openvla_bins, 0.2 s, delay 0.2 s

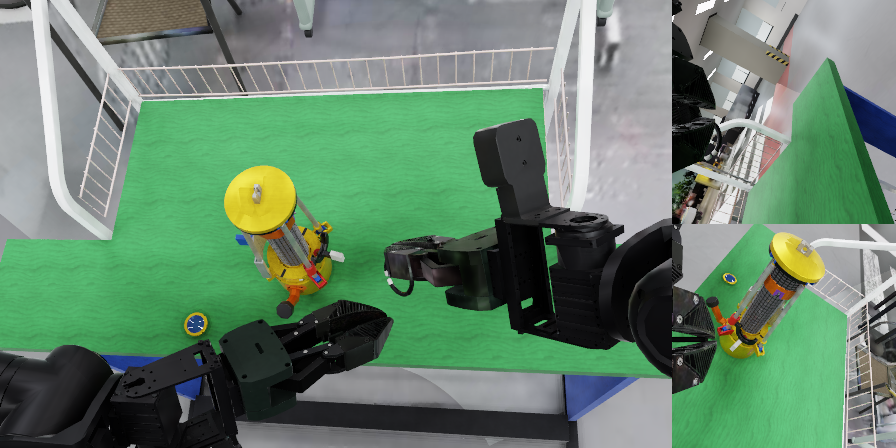R 66 32 709, -51 -5 86, 84 -26 48, 5. L 50 101 694, 89 -31 34, -45 -47 76, 11. Camera 874, -16 -39 -91

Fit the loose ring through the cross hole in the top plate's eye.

114 115 121 132 129 99 0 123 126 131 108 143 113 31
